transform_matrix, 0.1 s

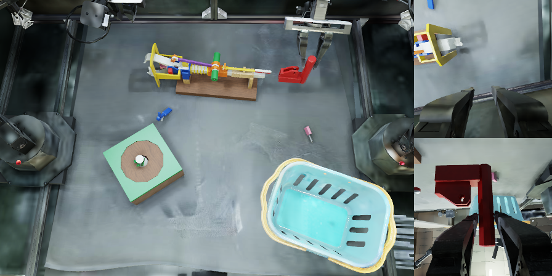R 194 -240 133, -70 7 -71, -10 -99 1, 19. L 300 219 175, 0 -1 -100, 24 97 -1, 24. Camera -248 -5 862, 32 2 -95, 2 -100 -2
right matrix: 0.703 -0.104 -0.703 0.194 -0.078 -0.995 0.070 -0.240 -0.707 0.006 -0.708 0.133; gripper: 0.019
left matrix: -0.971 0.240 -0.001 0.300 0.240 0.971 -0.006 0.219 0.000 -0.006 -1.000 0.175; gripper: 0.024

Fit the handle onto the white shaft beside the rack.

right matrix: 0.709 -0.094 -0.699 0.192 -0.062 -0.996 0.071 -0.234 -0.703 -0.007 -0.711 0.138; gripper: 0.000
left matrix: -0.971 0.239 -0.002 0.299 0.239 0.971 -0.005 0.219 0.001 -0.006 -1.000 0.176; gripper: 0.022
